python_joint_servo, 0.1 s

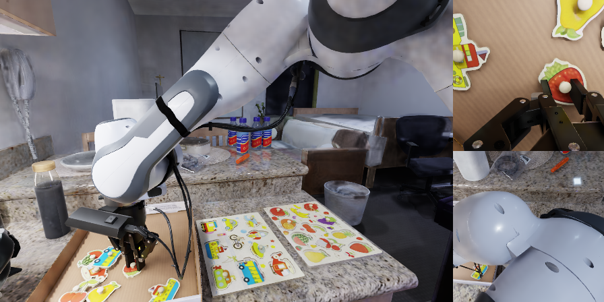R joints 26 36 15 -99 -12 132 94, 515 420 19, 0 -1 -100, 72 70 -1, 27. Camera 10 421 413, 87 -43 -25, -44 -90 0
arm.servo_j([0.446, 0.632, 0.269, -1.724, -0.217, 2.312, 1.632])
arm.gripper.move(0.027)

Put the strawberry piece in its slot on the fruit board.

arm.servo_j([0.449, 0.643, 0.267, -1.706, -0.217, 2.308, 1.632])
